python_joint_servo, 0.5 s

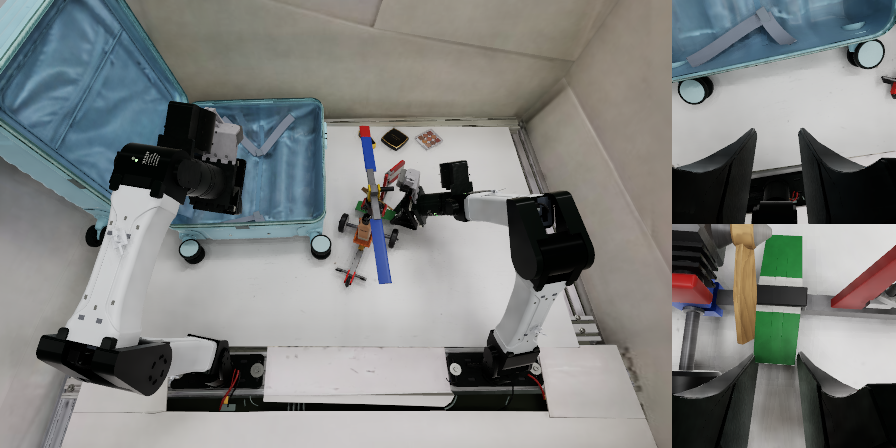R joints 10 111 59 1 -52 -43, 390 -120 31, 25 84 -49, 95 -30 -3, 33. L joints -12 77 94 -76 0 -1, 269 252 273, 51 -10 -86, -19 -98 0, 36. Camera -115 39 850, 51 0 -86, -1 -100 -1
right.servo_j([0.173, 1.941, 1.032, 0.013, -0.901, -0.743])
right.gripper.move(0.033)
left.servo_j([-0.209, 1.346, 1.640, -1.319, 0.002, -0.009])
left.gripper.move(0.036)

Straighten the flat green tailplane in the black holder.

right.servo_j([0.146, 1.920, 1.035, -0.040, -0.931, -0.783])
right.gripper.move(0.046)
